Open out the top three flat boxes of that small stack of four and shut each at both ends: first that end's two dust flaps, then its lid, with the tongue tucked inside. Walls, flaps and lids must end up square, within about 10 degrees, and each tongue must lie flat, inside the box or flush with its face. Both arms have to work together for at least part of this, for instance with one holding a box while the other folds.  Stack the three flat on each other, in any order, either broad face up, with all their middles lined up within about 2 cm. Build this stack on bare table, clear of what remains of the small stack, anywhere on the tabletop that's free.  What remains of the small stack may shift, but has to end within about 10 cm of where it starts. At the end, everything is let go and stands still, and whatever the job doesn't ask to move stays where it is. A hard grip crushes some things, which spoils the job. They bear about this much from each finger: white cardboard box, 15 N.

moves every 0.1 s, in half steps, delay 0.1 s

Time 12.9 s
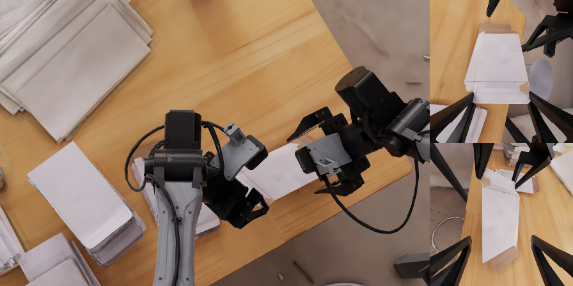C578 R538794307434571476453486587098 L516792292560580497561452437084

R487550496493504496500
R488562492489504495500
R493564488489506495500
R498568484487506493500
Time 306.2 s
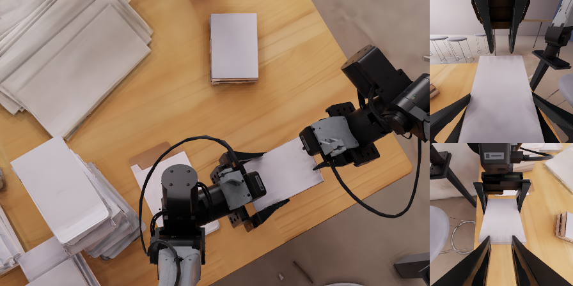C578 R541783307437571468457503590035 L528795301589523539541499409087

hold
hold
R514482508500500503511
R529462516500500503511
R533466523500496503520 L505480510497484503500
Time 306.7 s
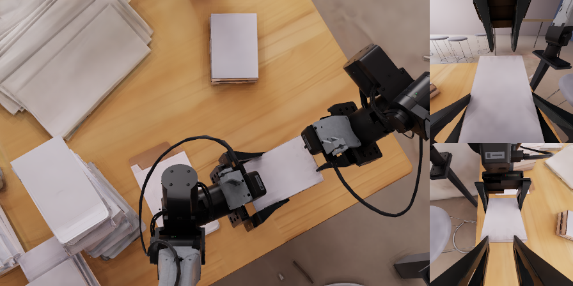C578 R544781308438572468459505591046 L528795301589523540541499409087

R526480522499488501514 L509458520497468506500
R518498516497484503521 L497432565495444506500
R509512514497482503515 L484418602492430506500
R507530510499484499519 L459452664482412508500
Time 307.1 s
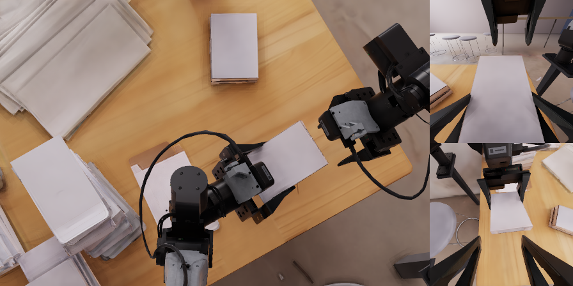C578 R549777312440572466456505590070 L529789307581526553554501416087

R506540508501484496512 L439482706475402509500
R501554490497482494515 L430496730478394509500
R490576452487476491509 L416490742483384512500
R491570456488482492508 L416504692483390512500
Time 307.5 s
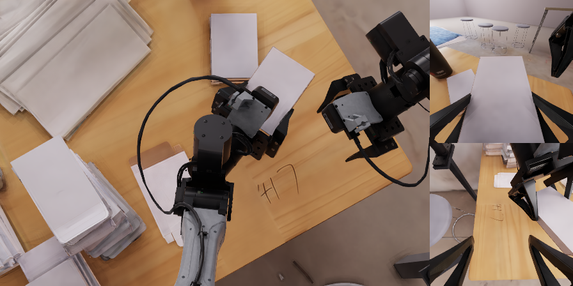C578 R550781315443574464450503586094 L523783344544540580588497453086

R498558468488488492500 L420524650483398512500
R498524487493496499500 L434534594488422507500
R497500497495500506500 L444532557494442503500
R497498497495502506500 L458566516489464503500
